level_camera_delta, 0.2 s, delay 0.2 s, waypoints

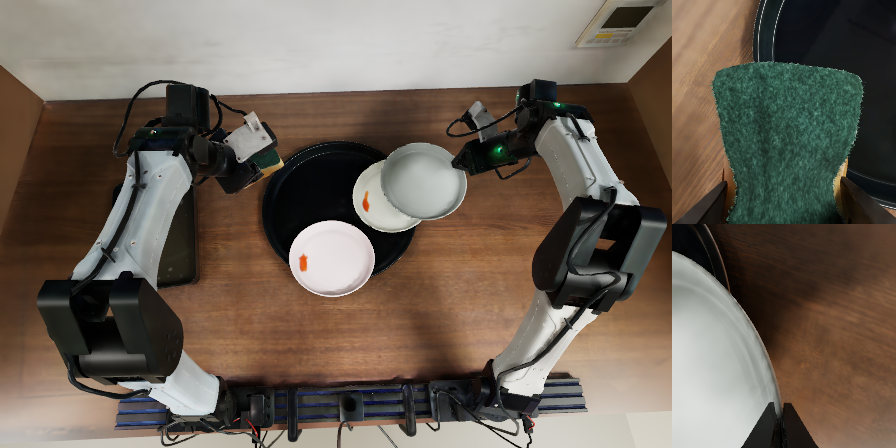R 264 691 410, -47 85 23, 84 34 42, 4. L -171 629 367, 32 86 39, 59 15 -79, 50. Camera 794, 0 93 36, 100 0 0

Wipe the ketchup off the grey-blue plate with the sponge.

R550482487506496505496 L500499500501499500490
